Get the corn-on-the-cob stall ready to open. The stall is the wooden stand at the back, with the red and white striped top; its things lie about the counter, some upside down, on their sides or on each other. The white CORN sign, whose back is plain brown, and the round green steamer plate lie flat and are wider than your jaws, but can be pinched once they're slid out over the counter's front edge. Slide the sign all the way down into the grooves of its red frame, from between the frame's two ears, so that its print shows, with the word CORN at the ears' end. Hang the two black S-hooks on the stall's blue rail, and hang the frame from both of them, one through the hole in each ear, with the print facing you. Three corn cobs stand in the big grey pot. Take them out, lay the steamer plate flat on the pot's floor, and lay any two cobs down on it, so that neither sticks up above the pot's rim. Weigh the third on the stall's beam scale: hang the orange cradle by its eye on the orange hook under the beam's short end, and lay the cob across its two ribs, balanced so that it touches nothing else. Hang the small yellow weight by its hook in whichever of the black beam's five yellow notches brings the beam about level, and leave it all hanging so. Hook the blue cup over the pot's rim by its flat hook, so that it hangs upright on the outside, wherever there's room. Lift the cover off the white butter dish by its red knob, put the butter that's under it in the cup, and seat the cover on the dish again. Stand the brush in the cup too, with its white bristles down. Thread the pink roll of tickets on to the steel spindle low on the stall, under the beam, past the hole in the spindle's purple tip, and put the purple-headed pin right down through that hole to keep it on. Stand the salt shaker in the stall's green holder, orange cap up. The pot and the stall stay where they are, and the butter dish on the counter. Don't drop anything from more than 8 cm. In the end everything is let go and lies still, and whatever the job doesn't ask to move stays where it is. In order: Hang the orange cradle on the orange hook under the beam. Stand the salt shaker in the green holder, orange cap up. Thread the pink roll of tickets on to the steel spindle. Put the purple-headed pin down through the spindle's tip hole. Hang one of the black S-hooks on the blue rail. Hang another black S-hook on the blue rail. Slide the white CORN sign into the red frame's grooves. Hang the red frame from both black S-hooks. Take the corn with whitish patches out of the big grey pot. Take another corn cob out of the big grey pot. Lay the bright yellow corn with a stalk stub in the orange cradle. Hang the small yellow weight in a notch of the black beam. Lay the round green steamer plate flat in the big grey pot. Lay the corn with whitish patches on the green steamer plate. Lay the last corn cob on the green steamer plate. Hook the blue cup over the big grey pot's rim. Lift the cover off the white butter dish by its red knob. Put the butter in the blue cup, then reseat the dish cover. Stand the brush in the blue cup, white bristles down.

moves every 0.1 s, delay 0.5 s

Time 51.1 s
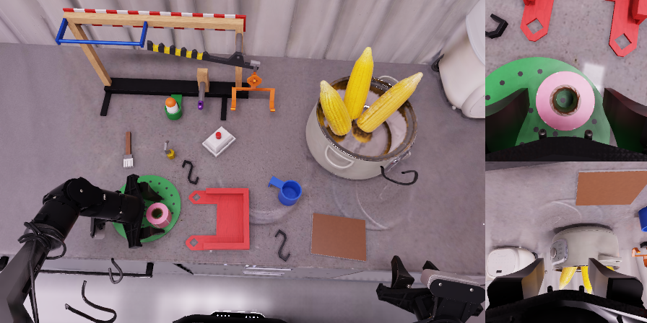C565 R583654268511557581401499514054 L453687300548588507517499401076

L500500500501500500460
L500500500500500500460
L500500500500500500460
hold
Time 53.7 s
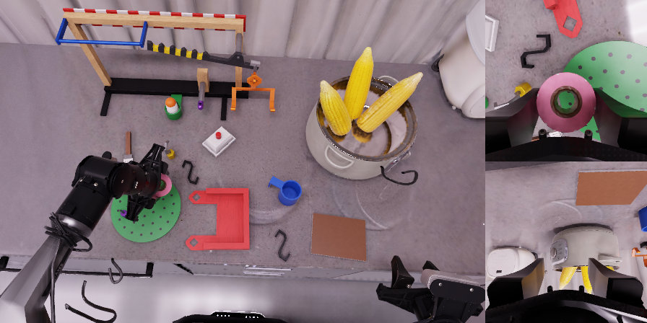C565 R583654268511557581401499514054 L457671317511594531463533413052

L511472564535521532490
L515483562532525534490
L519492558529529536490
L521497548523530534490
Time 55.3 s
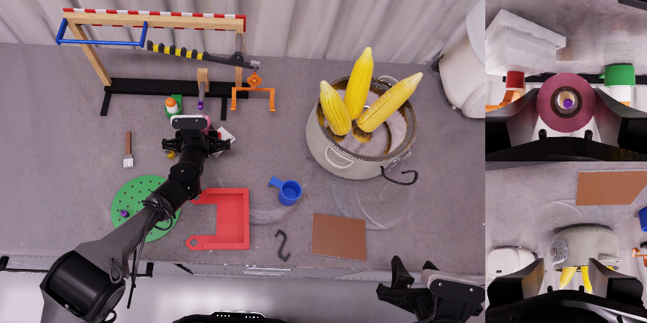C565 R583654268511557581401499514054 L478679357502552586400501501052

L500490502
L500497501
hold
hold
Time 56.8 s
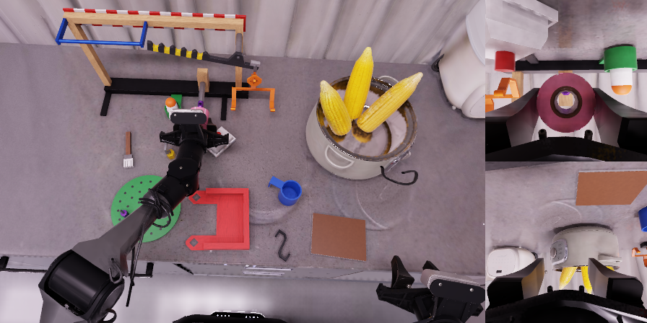C565 R583654268511557581401499514054 L477676360502547588400498503052

L501505500
L501504500
L501503500
hold
hold
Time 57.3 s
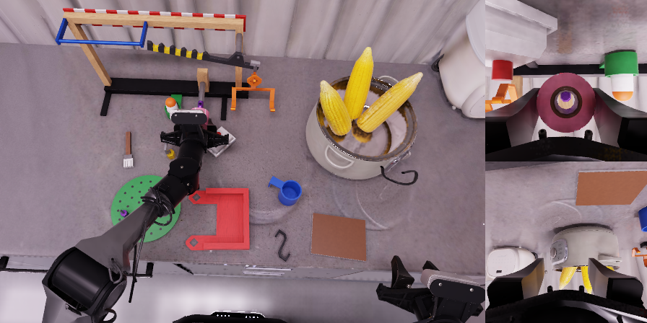C565 R583654268511557581401499514054 L477677361502548588400498503052

hold
hold
L500499503
L500499506
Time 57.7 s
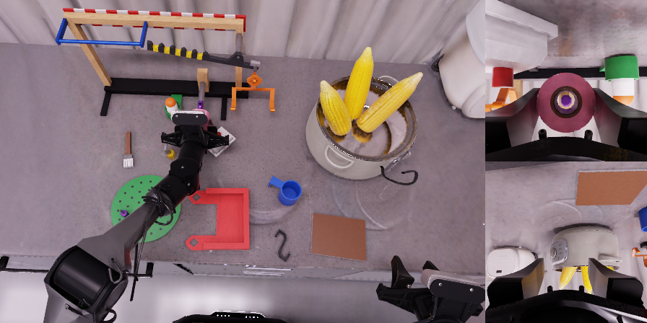C565 R583654268511557581401499514054 L477678361502548588400497503052

L500499506
L499500505
L499500504
L500500502
L500500501
hold
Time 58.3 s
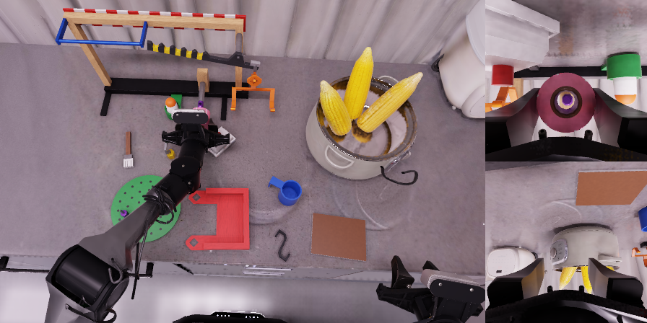C565 R583654268511557581401499514054 L478678362502548588400498503052

hold
hold
hold
L500500502
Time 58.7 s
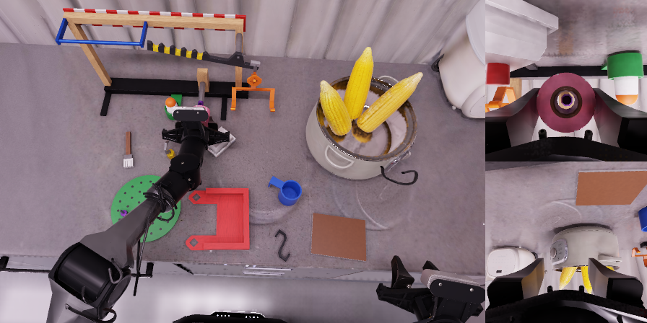C565 R583654268511557581401499514054 L477678363502548588400497503052

L500499505
L500500506
L500500506
L500500506
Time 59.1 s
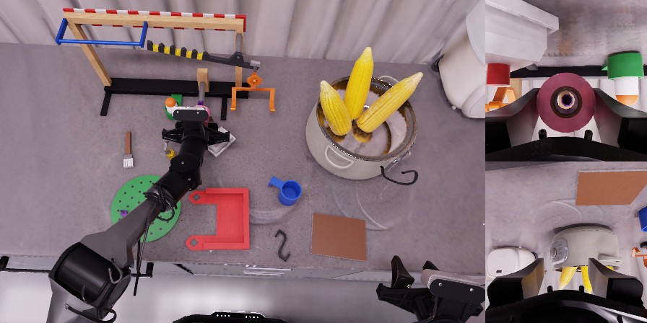C565 R583654268511557581401499514054 L477678363502548588400497503052

L501500506
L501499507
L500499508
L500499507
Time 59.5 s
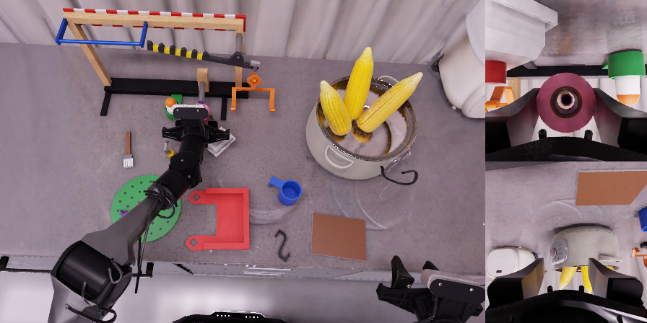C565 R583654268511557581401499514054 L477678365501548588400497503052

L500499507
L501499507
L501499506
L500498507
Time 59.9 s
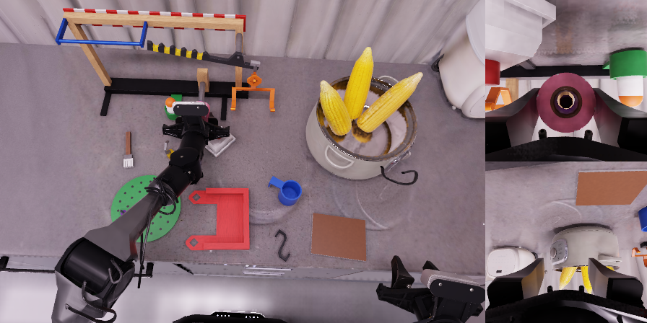C565 R583654268511557581401499514054 L477678367501548588400497503052

L500498508
L500498507
L500498507
L500498507
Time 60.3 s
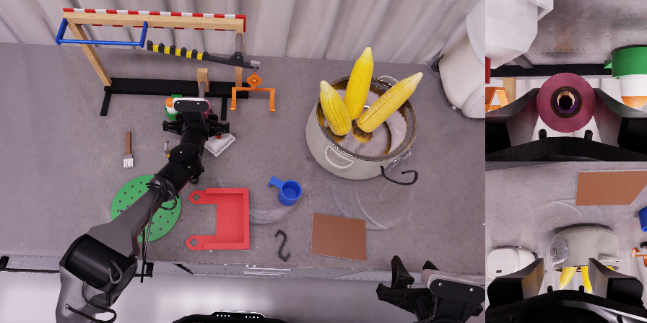C565 R583654268511557581401499514054 L477678370501548588400497503052

L500498507
L500498507
L501497508
L501498507
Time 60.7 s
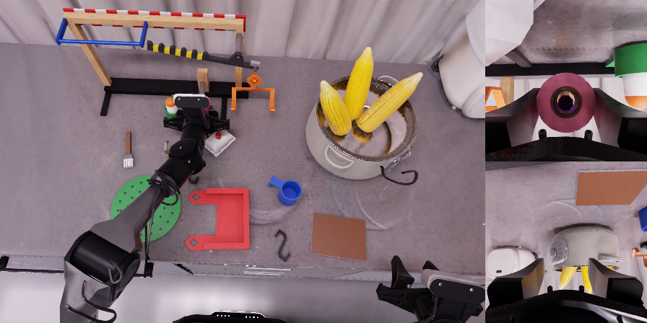C565 R583654268511557581401499514054 L477678372501548587400497503052

L501498507
L501497508
L501497508
L501497508501501499490
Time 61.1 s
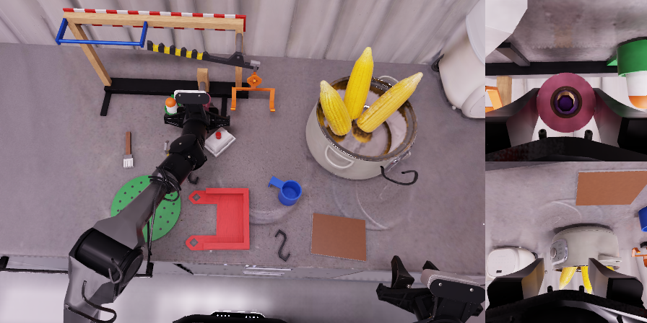C565 R583654268511557581401499514054 L477678375500549587400497502052

L501497508
L502497507
L502496508
L502496508
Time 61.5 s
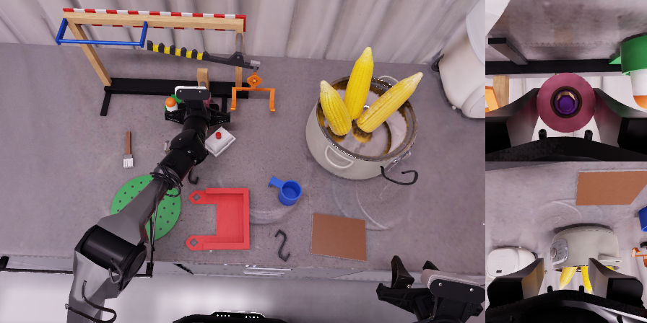C565 R583654268511557581401499514054 L477678377500549587400497502052

L502496508
L502496508
L502496509502502498490
L502496508502502498490
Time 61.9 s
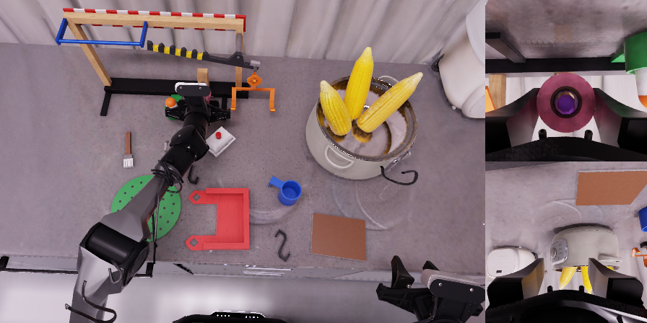C565 R583654268511557581401499514054 L477678380500549587400497502052

L500500500500500500490
L500500500
hold
hold
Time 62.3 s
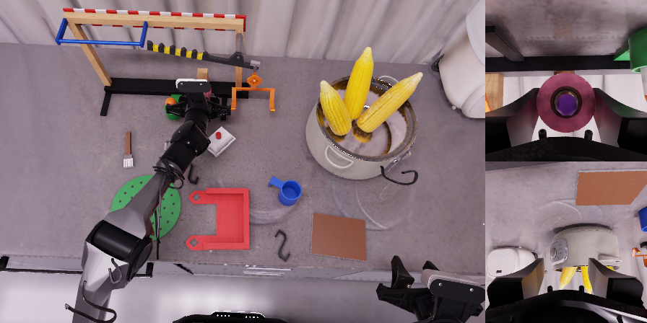C565 R583654268511557581401499514054 L478678382500549587400497501052

hold
hold
L501500500501501499514
L501500500501501499514
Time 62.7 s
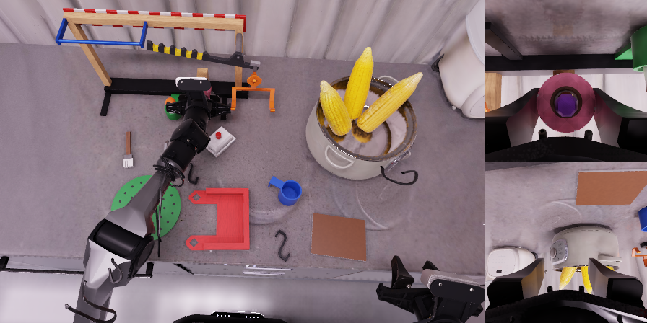C565 R583654268511557581401499514054 L477678383499549587400496501052

L501500500500501499512
L502496501
L504494501
L505494501
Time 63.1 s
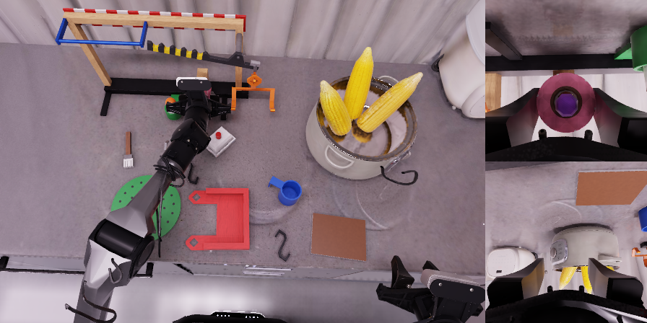C565 R583654268511557581401499514054 L477678383499549587400496501052

L504494501
L503495501
L502485498
L501476496
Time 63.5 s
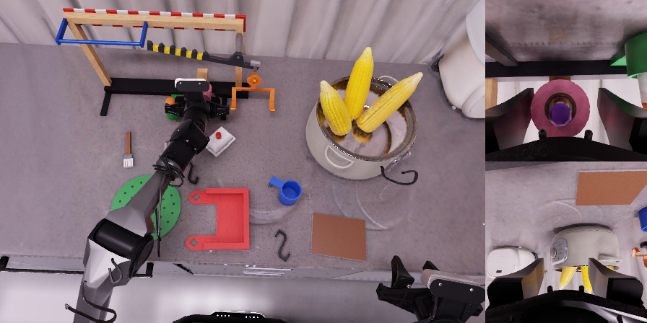C565 R583654268511557581401499514054 L476680383498551586400496500065

L499467494
L497462492
L494467488499497499500
L493473484497496498500
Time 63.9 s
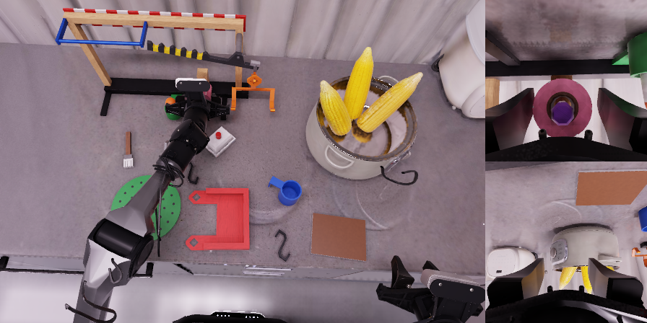C565 R583654268511557581401499514054 L477680383499550586400496501065

L486480468493492496486
L480485453489490494486
L474492441487487494481
L472498436486486493488
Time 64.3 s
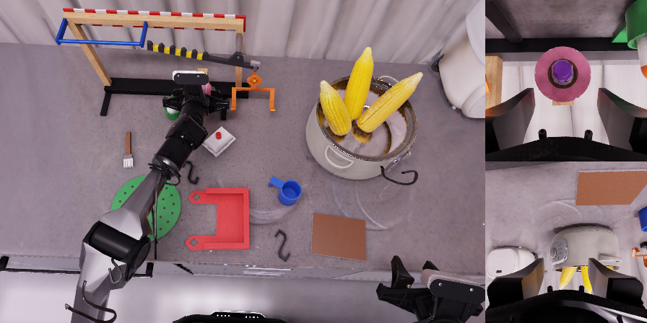C565 R583654268511557581401499514054 L477671382500550587400497502065

L471505434486485494486
L470510434485485496491
L470516435485485497495
L469521435485485498500
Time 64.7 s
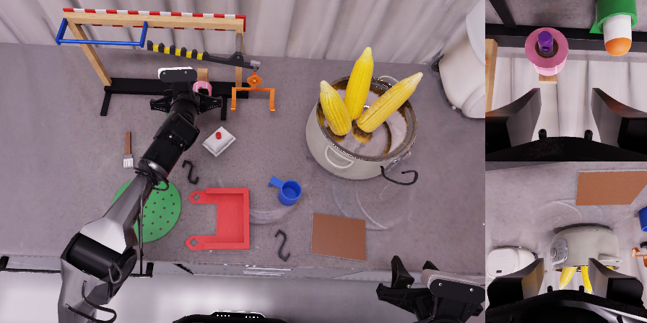C565 R583654268511557581401499514054 L470661372495555583400501494049

L469529436485484498500
L468535437483483498500
L468543438482480499500
L467548439481479500500
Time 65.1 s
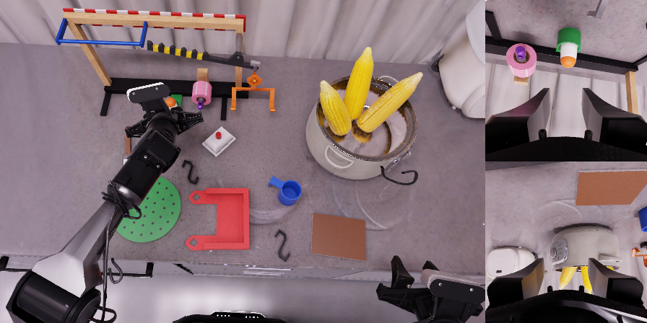C565 R583654268511557581401499514054 L458656349486566574403506476032

L467547441482478500500
L468543443483478501500
L471537448485479501500
L473533452486480501500
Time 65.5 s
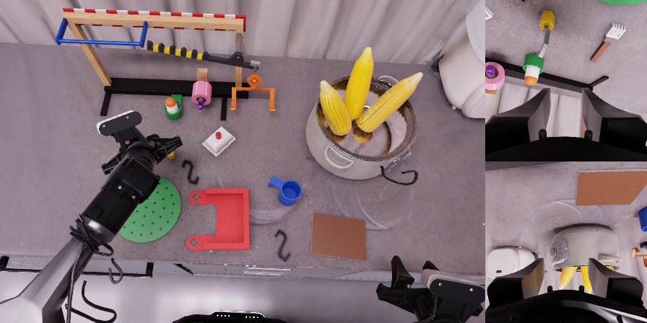C565 R583654268511557581401499514054 L449659332479574564408508461032

L477530461488484502500
L481528468488487503500
L485525477489491505500
L488523484489494505500
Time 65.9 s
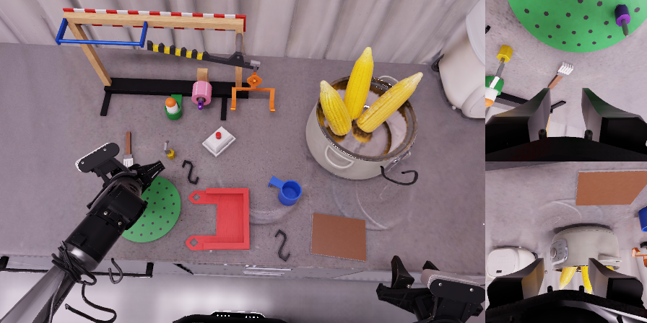C565 R583654268511557581401499514054 L438667313470582549420507441032

L489522487489495506500
L490522489489496506500
L490523489489496506500
L490523489489496506500
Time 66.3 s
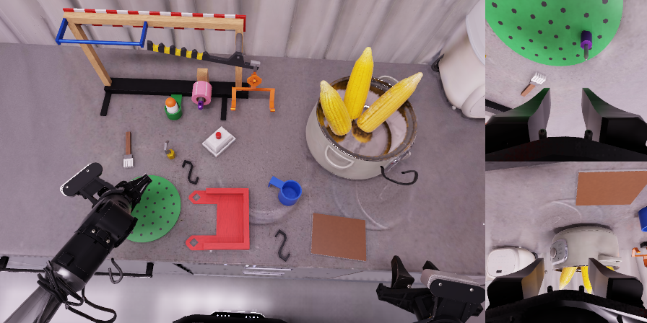C565 R583654268511557581401499514054 L435668306469584545427509432032

L492520491490497506500
L495515494493498504500
L497508497496499503500
L498503498
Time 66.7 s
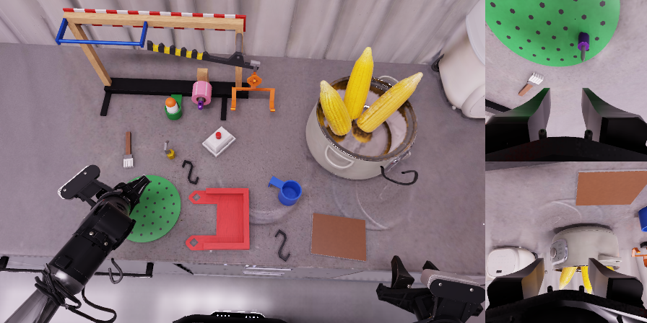C565 R583654268511557581401499514054 L434668305469584544428509431032

hold
hold
hold
hold
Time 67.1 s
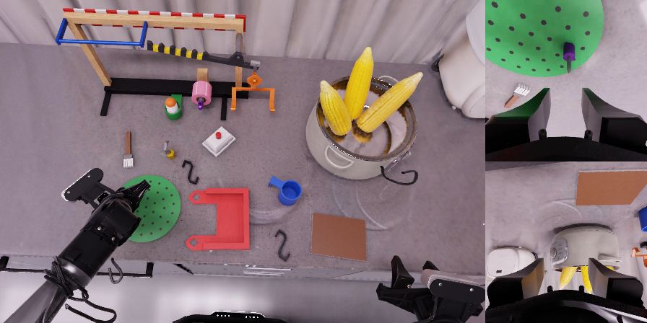C565 R583654268511557581401499514054 L432674303464586536430500429032

hold
L500508501
L499514501
L500517502
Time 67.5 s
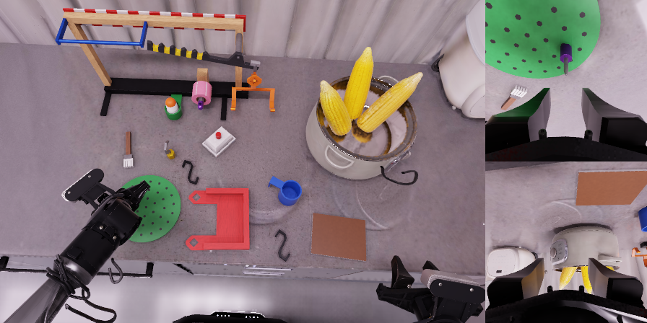C565 R583654268511557581401499514054 L432674303463586536430499429032

L502516504
L503511505
L502509504
L502508504
L501509503
L502508503
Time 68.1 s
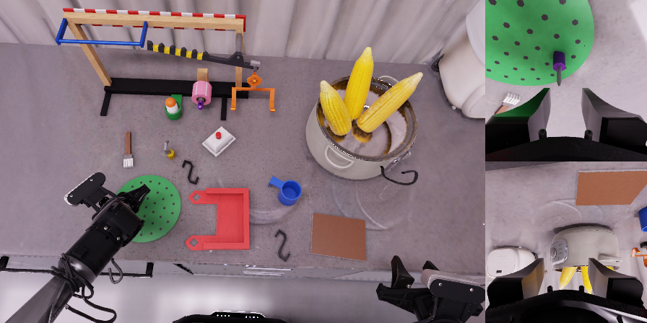C565 R583654268511557581401499514054 L431679302461586533431496428032

L502507503
L502505504
L502503503
L502502503
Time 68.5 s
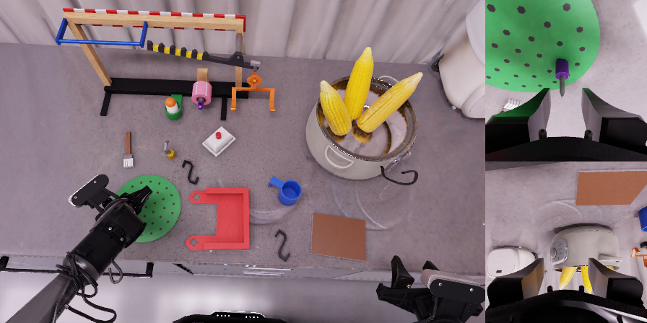C565 R583654268511557581401499514054 L431681302461585534430497428032

L502501502
L502501502
L502500502
L502500502
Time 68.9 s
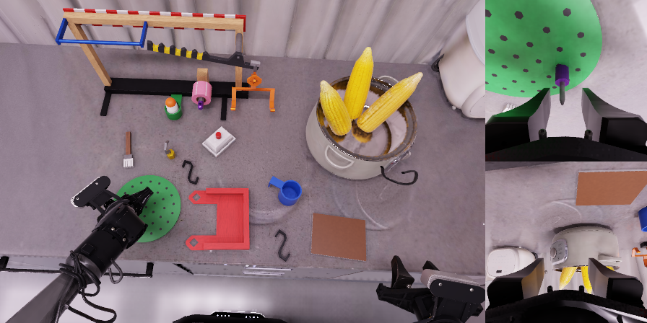C565 R583654268511557581401499514054 L431683302461585535430497428032

L502500502501500500468
L501500501500500500468
L501500501500500500483
hold
hold
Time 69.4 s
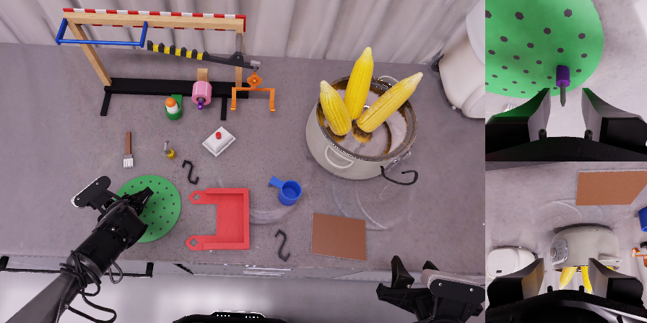C565 R583654268511557581401499514054 L431684303462585535430498428032

hold
hold
hold
hold
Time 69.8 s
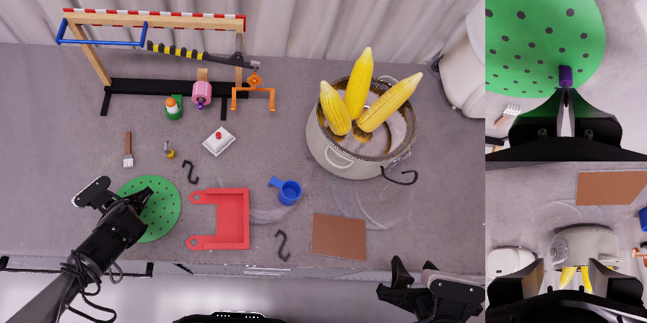C565 R583654268511557581401499514054 L431684303462585535430498428005

hold
R491493512500500510500 L500495500
R482485525500501520500 L499490500
R468480539498502531500 L499481499
R460477547497503536500 L499473498
R453479547494504536494 L501475497501501498496
R449481545493503534494 L503480496502501496496
R443483540492504533494 L516487498506505488496
R439485536491503531500 L528491500509509481496
R435489530489503529500 L537492503514511475496
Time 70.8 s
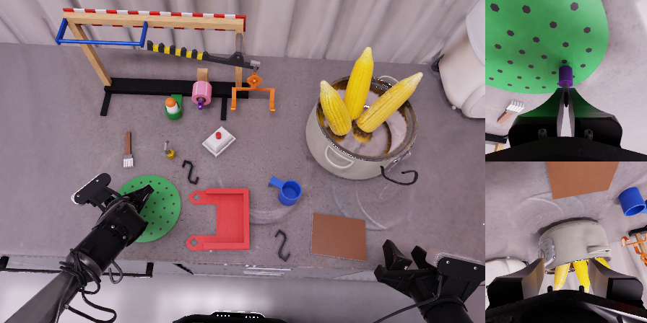C565 R577650277497560580404476515054 L431681304462585535430498429005

R433488525489503527500 L542491506517512473496
R432490519488504525495 L543486509520511473496
R431491515488504524495 L544481512522511473496
R430493509487503522500 L545475515525510473496
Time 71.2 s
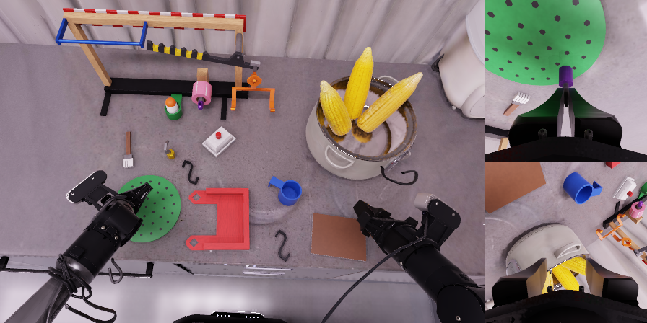C565 R557646295475564573423441525047 L435676303471587539428506431005

R430493504487503521500 L547470518527509472496
R433497500487503518500 L550465521528508472496
R437499497487503516500 L552462524530507473496
R446499494489503513500 L557462524531507473496
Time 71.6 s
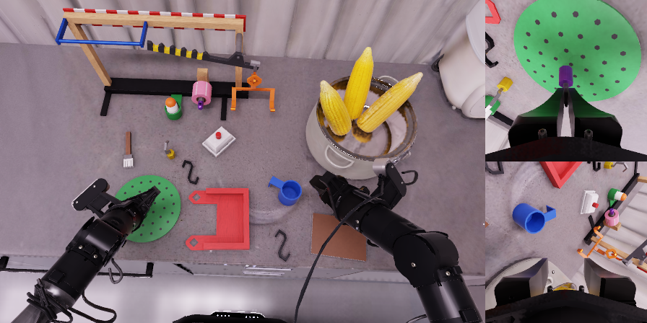C565 R537647303461566564441428538043 L445675303496586551426532441005

R453497492491503512500 L561463524531507473496
R464492491494502510500 L557468520530504475496
R472488491497501508500 L551469516529501475496
R485482492501500506500 L536467511530497477496
